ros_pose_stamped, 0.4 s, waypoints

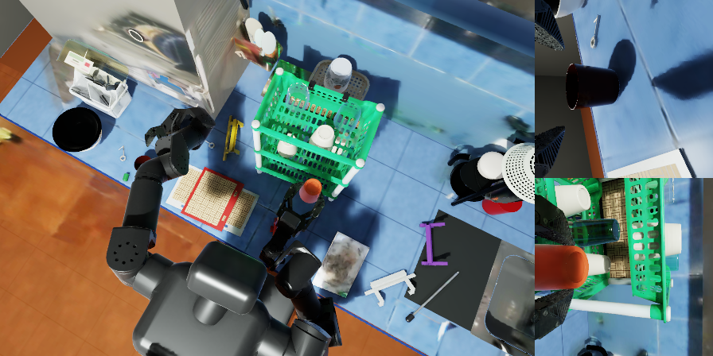R 428 -83 362, 96 -9 -26, -9 -100 0, 57. L 315 545 90, -66 37 -65, -49 -87 0, 92. Camera 124 -81 1435, 24 12 -96, 46 -89 0
right_pose: {position: {x: 0.4276, y: -0.0829, z: 0.3615}, orientation: {x: 0.793, y: -0.038, z: 0.607, w: 0.026}}
right_gripper: {position: 0.0573}
left_pose: {position: {x: 0.3150, y: 0.5447, z: 0.0898}, orientation: {x: -0.878, y: 0.230, z: 0.406, w: 0.107}}
left_gripper: {position: 0.0921}

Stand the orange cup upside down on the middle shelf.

right_pose: {position: {x: 0.5517, y: -0.0929, z: 0.3566}, orientation: {x: 0.792, y: -0.032, z: 0.610, w: 0.023}}
right_gripper: {position: 0.0171}
left_pose: {position: {x: 0.3149, y: 0.5450, z: 0.0900}, orientation: {x: -0.878, y: 0.230, z: 0.406, w: 0.107}}
left_gripper: {position: 0.0920}
